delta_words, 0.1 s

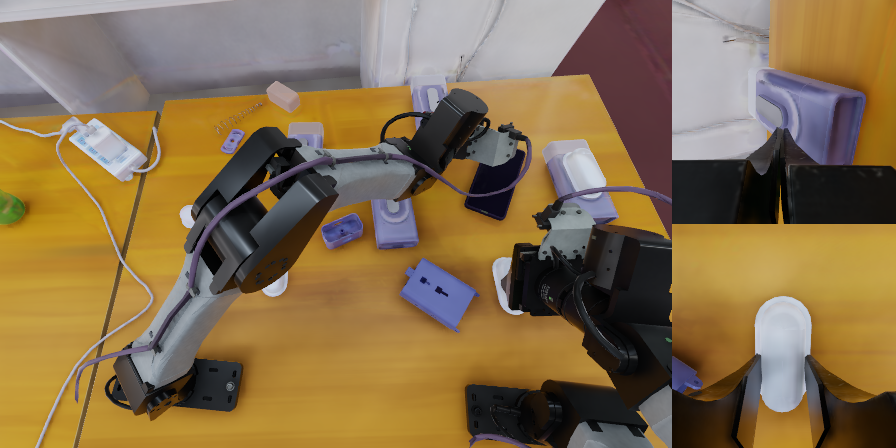R 277 537 119, -2 80 60, 100 1 2, 34. L 185 503 436, 51 41 76, 6 86 -51, 0. Camera 569, -4 92 39, 100 5 0

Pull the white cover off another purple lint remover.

R right 2 down 2 away 1 tipaway 1 close 16
